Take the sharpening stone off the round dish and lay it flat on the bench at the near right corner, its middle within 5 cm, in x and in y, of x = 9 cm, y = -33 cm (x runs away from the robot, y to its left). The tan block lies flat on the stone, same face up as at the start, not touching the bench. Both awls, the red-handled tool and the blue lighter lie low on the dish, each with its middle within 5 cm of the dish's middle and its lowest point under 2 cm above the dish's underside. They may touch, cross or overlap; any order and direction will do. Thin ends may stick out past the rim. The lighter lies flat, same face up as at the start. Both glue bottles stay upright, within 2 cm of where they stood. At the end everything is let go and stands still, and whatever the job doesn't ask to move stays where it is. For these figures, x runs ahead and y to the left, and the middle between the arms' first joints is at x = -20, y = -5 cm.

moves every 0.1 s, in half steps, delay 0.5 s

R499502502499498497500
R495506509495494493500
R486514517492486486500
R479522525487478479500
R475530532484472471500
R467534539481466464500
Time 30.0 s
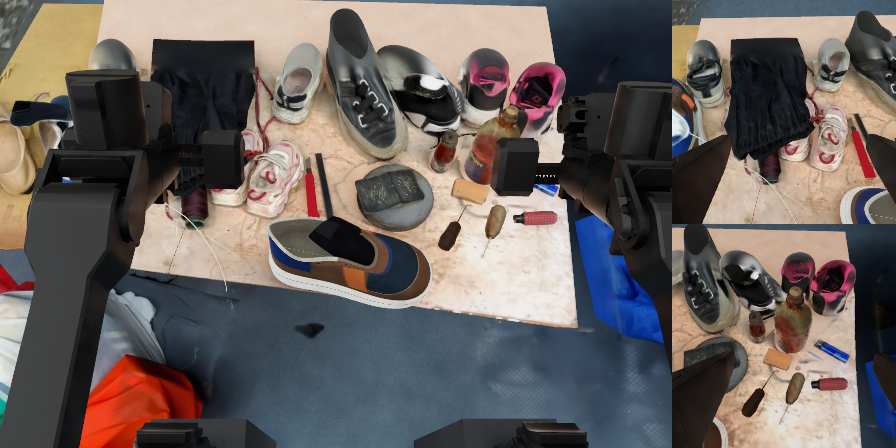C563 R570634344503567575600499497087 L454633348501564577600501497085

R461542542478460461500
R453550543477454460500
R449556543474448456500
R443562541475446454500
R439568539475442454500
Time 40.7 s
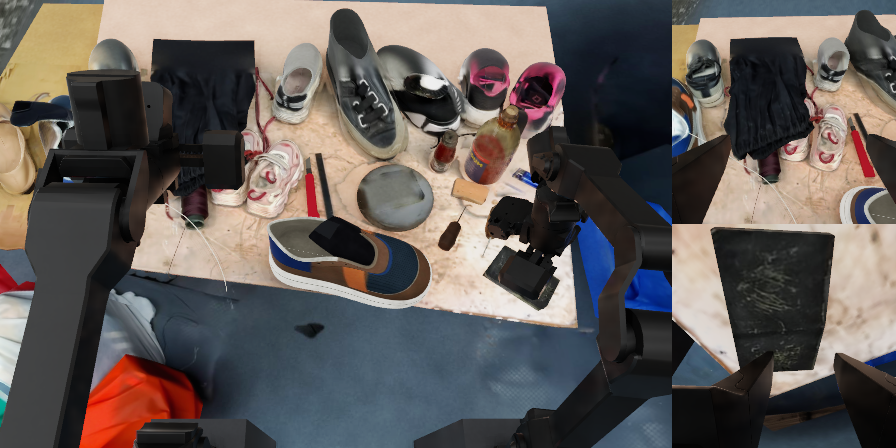C563 R587693330521597488562496578038 L454633348501564577600501497085

R541486612539488533500
R536488584532490525500
R525490550522494514500
R509496521509496505500
R500500504
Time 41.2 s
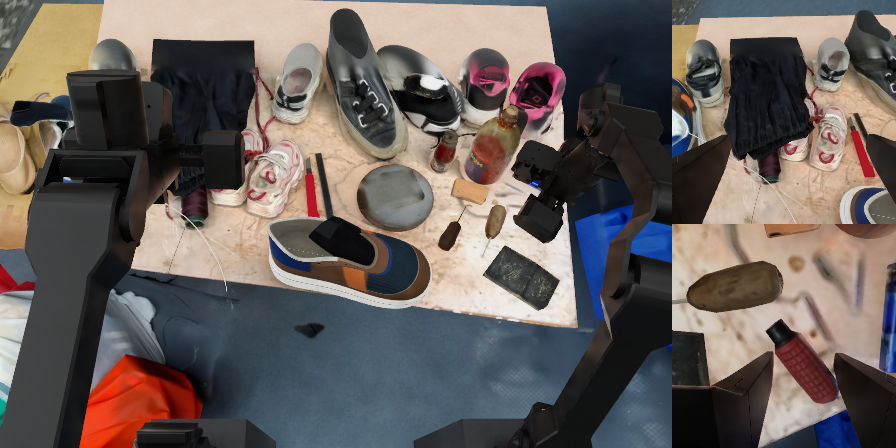C563 R592694362482597515559498581038 L454633348501564577600501497085

hold
hold
hold
hold
hold
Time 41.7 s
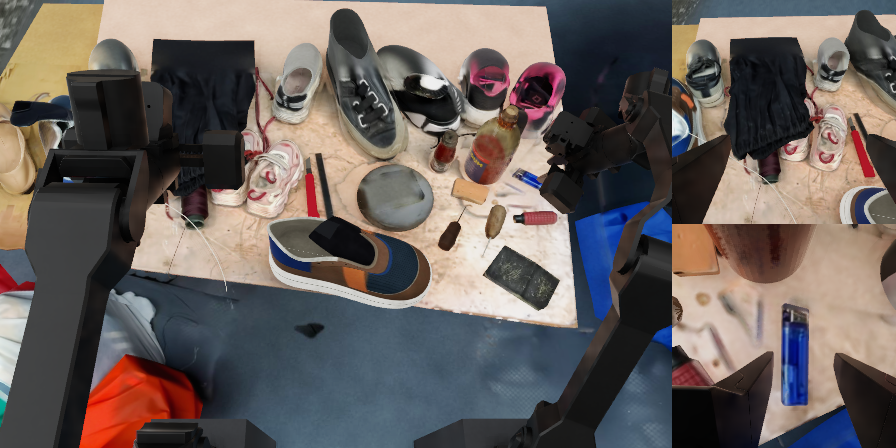C563 R597693374470591529555492583038 L454633348501564577600501497085

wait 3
R500512500
R500524500496500503500
R502530501495500502500
R502528501495500502500
R502524501
R501522503
R501514503500500500495
R500508500500500500495
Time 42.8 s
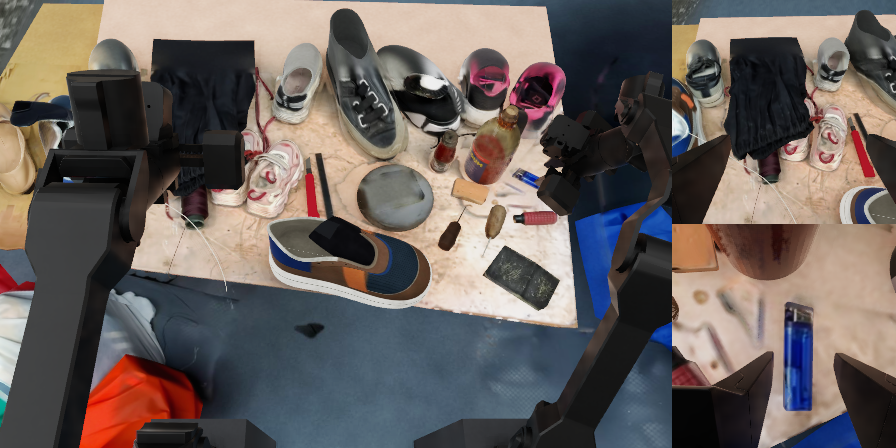C563 R596697373469591527555495583038 L454633348501564577600501497085

R502502501500500500478
R500500500500500500484
R501498503500500500491
R502500501500500500495
R501494503501500498495
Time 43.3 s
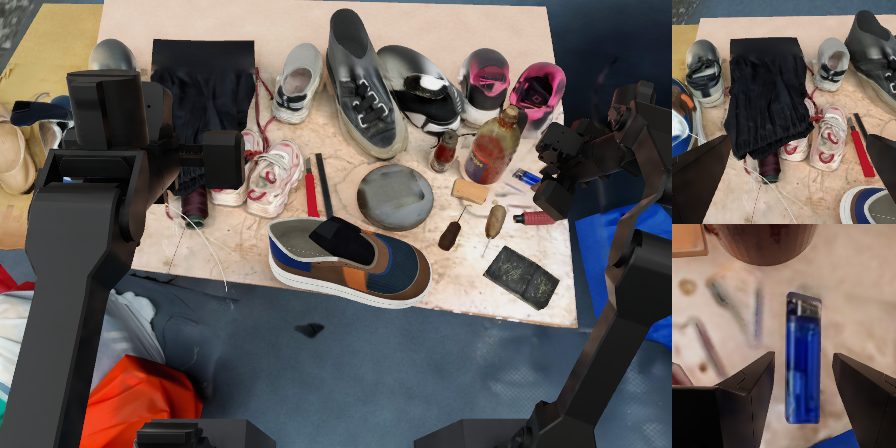C563 R597701373469592525555496583029 L454633348501564577600501497085

R500494500500500500495
R499482497502500501505
R498474495
R499478497
R499484490
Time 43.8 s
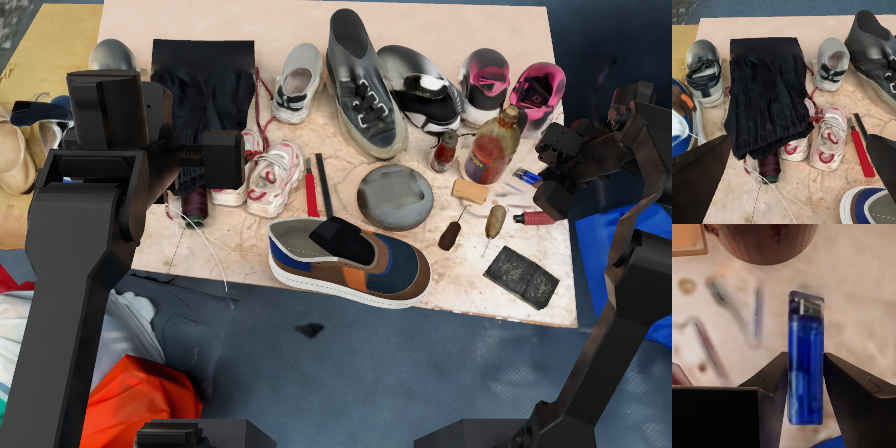C563 R597701374469592525555496583019 L454633348501564577600501497085

R496482482
R496480477
R498480478
R498482478
R498488487
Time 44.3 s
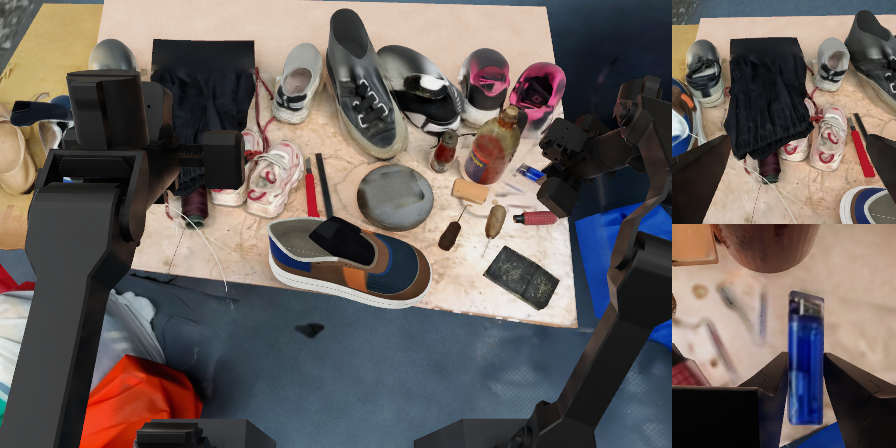C563 R597697373469591526555495583019 L454633348501564577600501497085

R500496496
hold
hold
R475494488498492499500
R420474451492470498500
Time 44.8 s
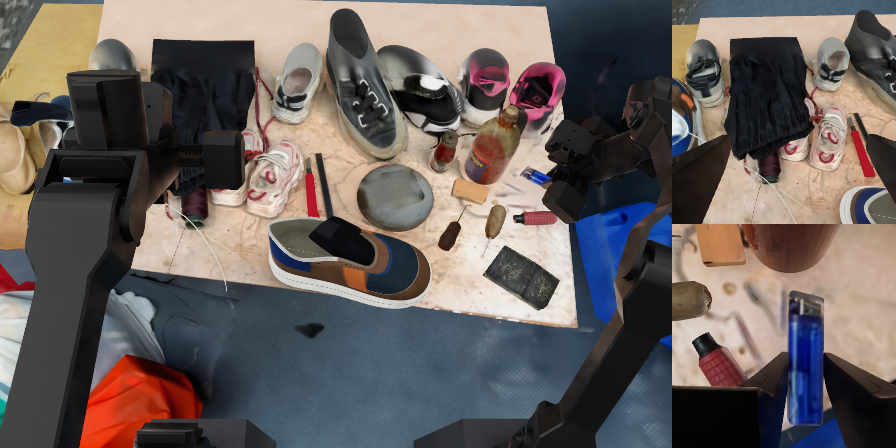C563 R596692368469591526555495583019 L454633348501564577600501497085

R364454404485446498500
R345442368481434501500
R365450361483438502500
R416466401490456501500
R468488455496480500500
R494498490
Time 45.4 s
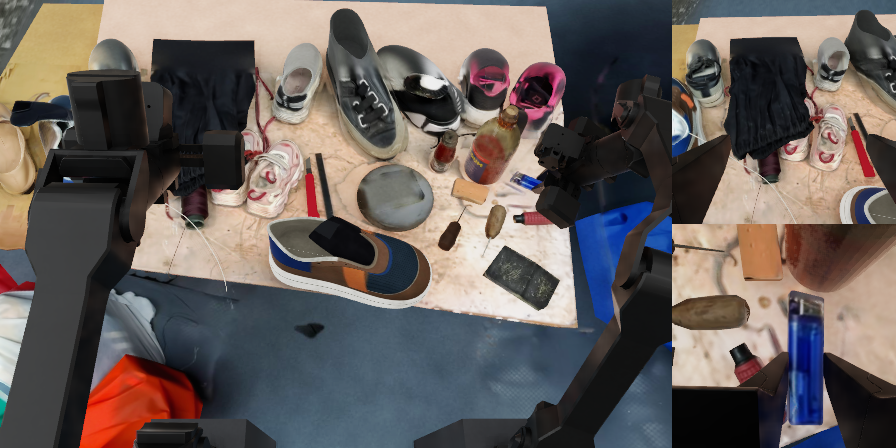C563 R586688362467592519544497590019 L454633348501564577600501497085

hold
hold
hold
hold
hold
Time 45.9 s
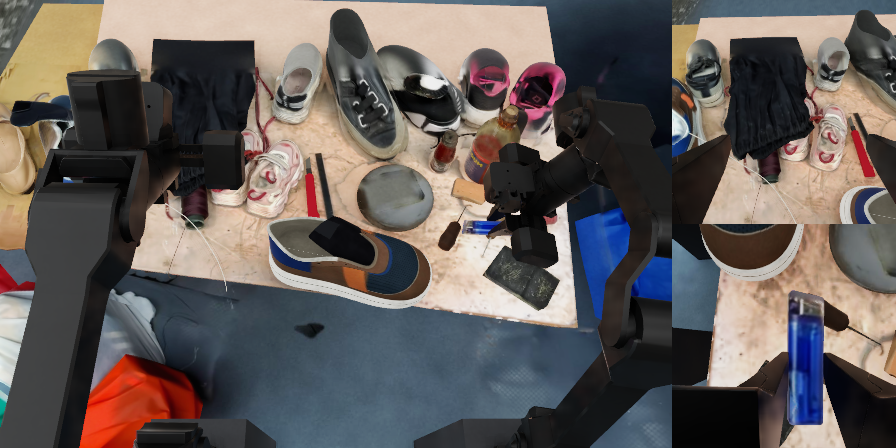C563 R564678339462593497507507600019 L454633348501564577600501497085

hold
R471514527506484501500
R398550585520448504500
R329584615530420508500
R335578587527428508500
R419540535514466503500
R483508509504494500500
R503500502
hold
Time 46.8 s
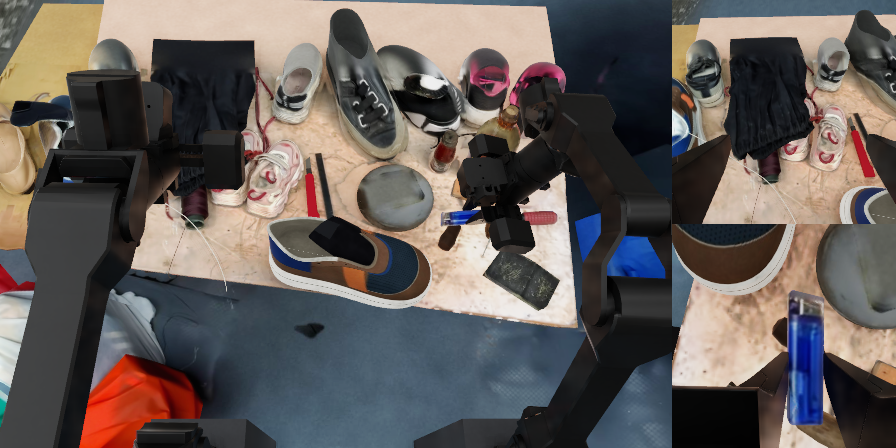C563 R546688352461592495477495597019 L454633348501564577600501497085

hold
hold
hold
R500508500494500499500
R500516500489500499500
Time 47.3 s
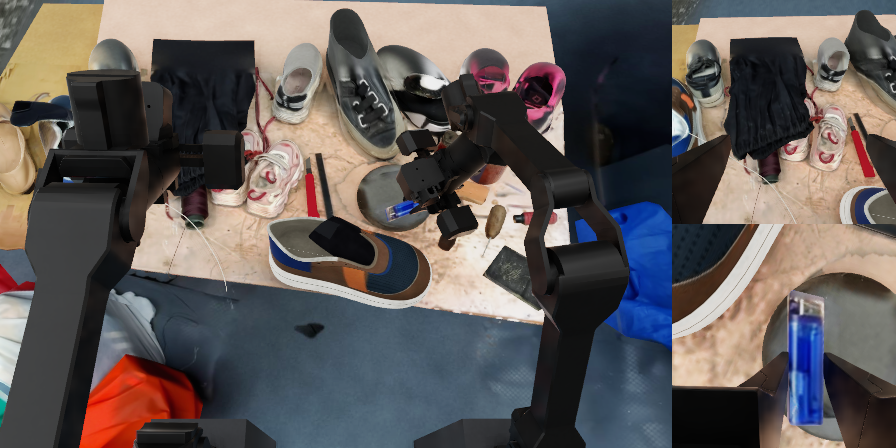C563 R536693356460591495463489592019 L454633348501564577600501497085

R497518501492500498500
R497520501492500498500
R499516502
R500512500
R500510500
R500508500
R499504502500500500514
R498500503500500500512
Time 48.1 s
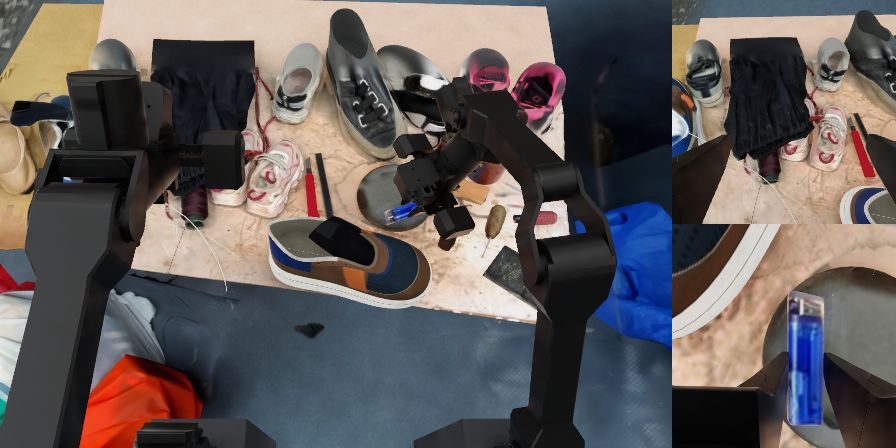C563 R535697356461591489463495593019 L454633348501564577600501497085

R498500503500500500507
hold
R500498500502500501500
R500494500504500500500
R500484500511498504500
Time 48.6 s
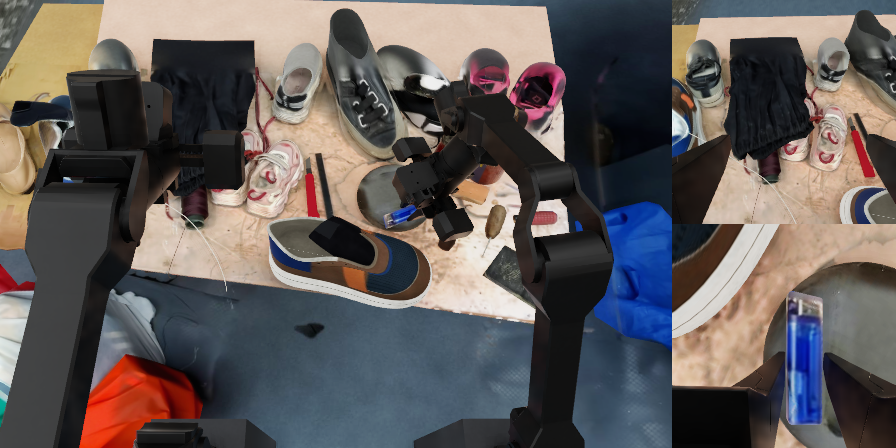C563 R535699356461591489463496593035 L454633348501564577600501497085

R499476497516496504500
R507478492517486503500
R510480490518476501500
R512484486516474500500
R512482486516474500500
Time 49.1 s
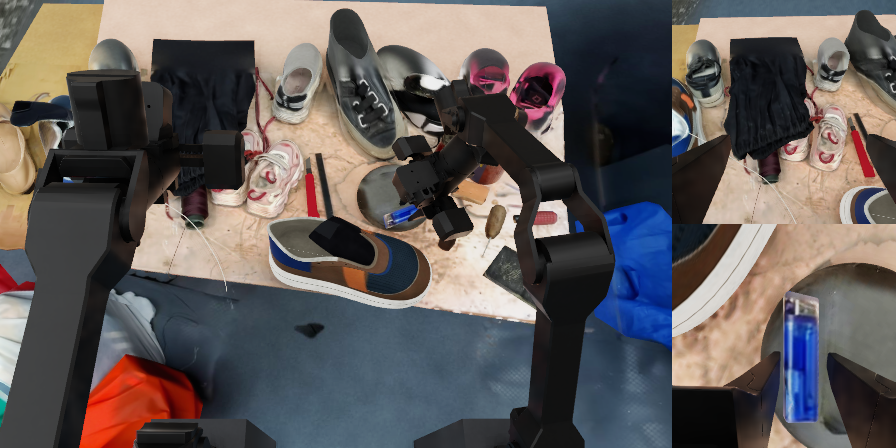C563 R535698357460591492463492593029 L454633348501564577600501497085

R508486490509484500511
R506492494503496499511
R502498497500500500505
hold
hold
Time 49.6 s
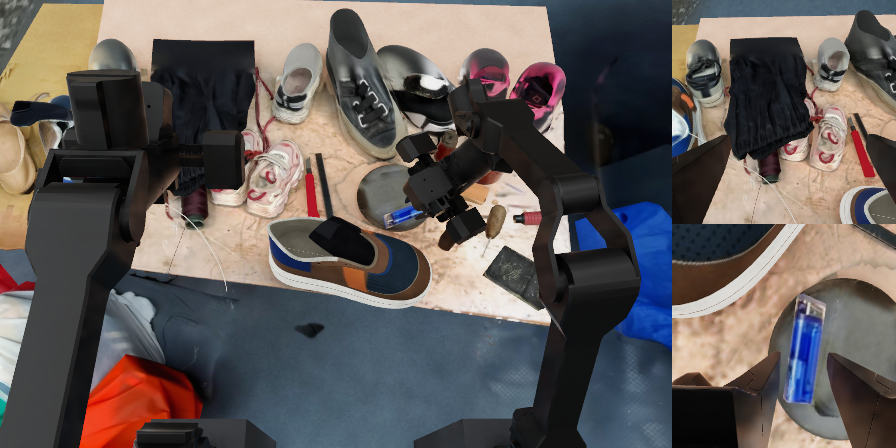C563 R538692354459591498449478583029 L454633348501564577600501497085

hold
hold
R508502498506496494500
R533506491521482479500
R561510481535468462500
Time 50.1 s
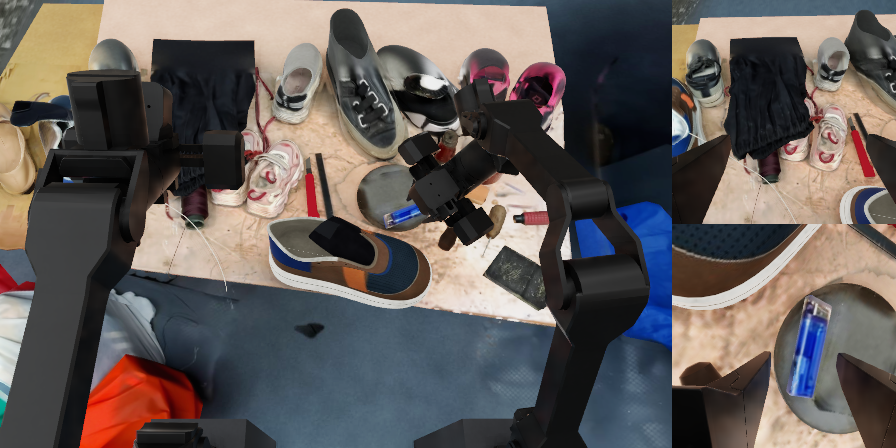C563 R538691354459591499446477581041 L454633348501564577600501497085

R578510475539460451500
R575508473534464450500
R552504481522476464500
R522502494509490484500
R504498500
hold
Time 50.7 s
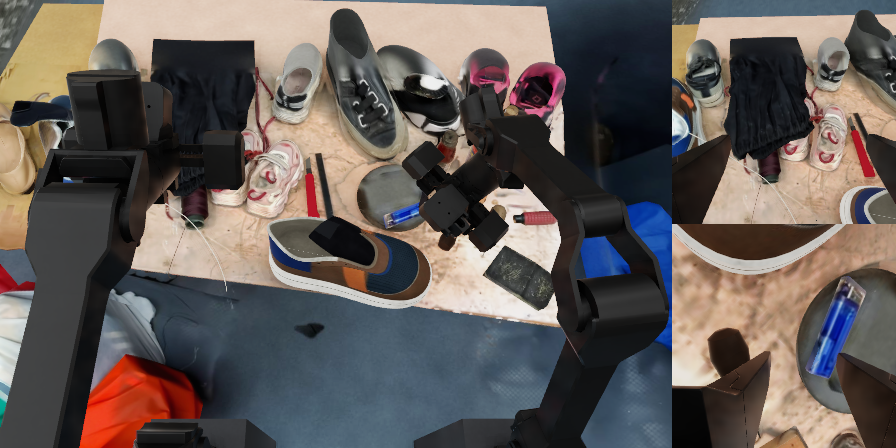C563 R548692350478597511427476564041 L454633348501564577600501497085

hold
hold
R499512502503500502500
R497524501506498501500
R496528503506498501500
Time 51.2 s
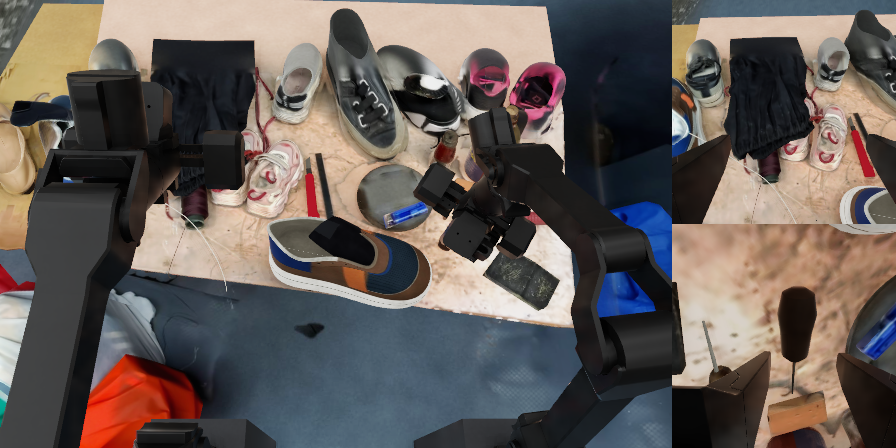C563 R555693348491598519417482553041 L454633348501564577600501497085

R499524502
R501520503
R500518500
R500512500500500500494
R498508499500500500494
R500504500500500500480
R498504499500500500483
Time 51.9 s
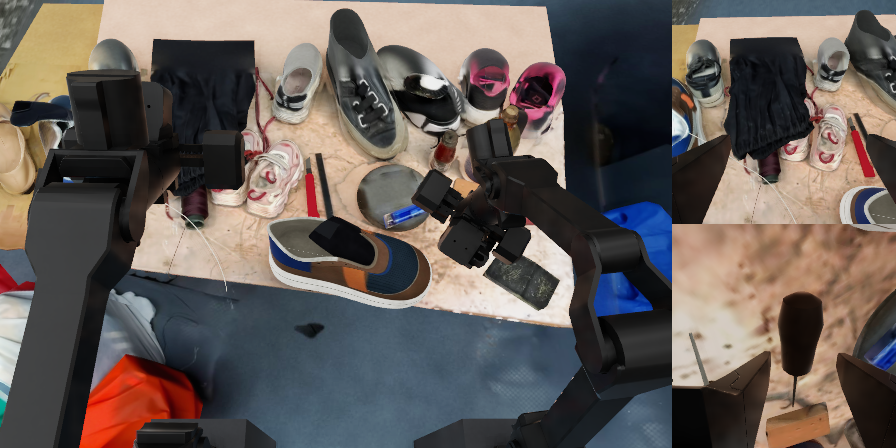C563 R555698348490597522417480552041 L454633348501564577600501497085

R498500499500500500491
R501500498500500500494
R502496501498500499494
R501496498496500500494
R500484500491500500504
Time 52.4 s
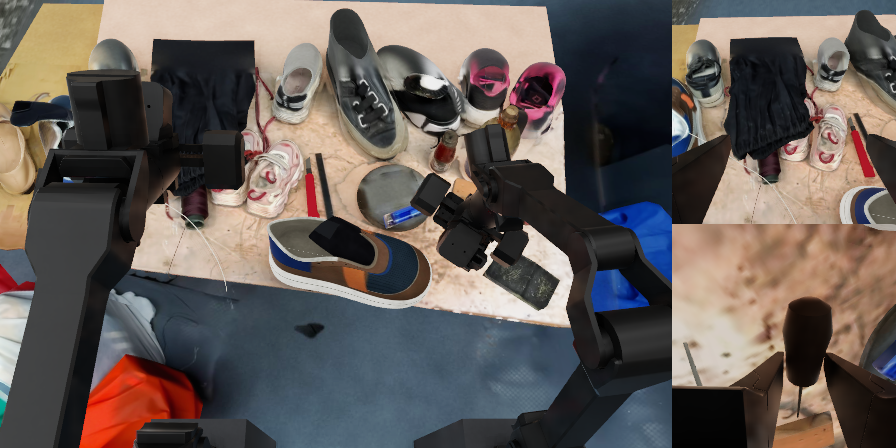C563 R555700348490597522417480552022 L454633348501564577600501497085

R499476502485500498500
R496470507483500497500
R495472509485498498500
R495474513486498497500
R496480511488500498500
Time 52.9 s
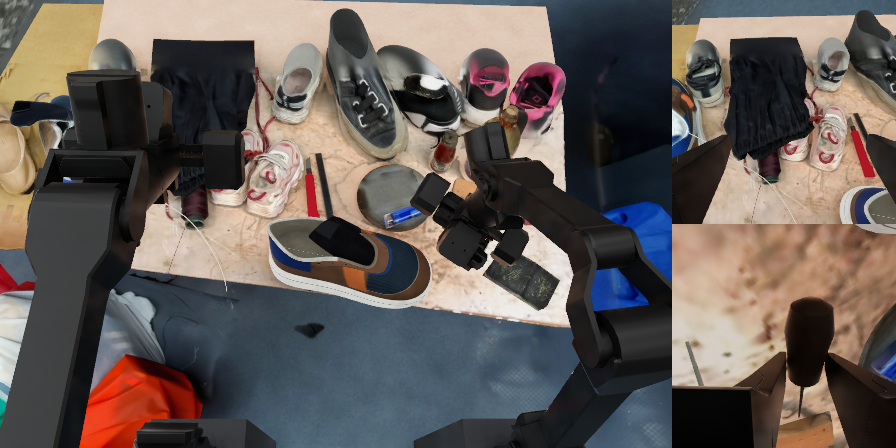C563 R555699348490598520417481552022 L454633348501564577600501497085

R499488506
R499496502
hold
hold
hold
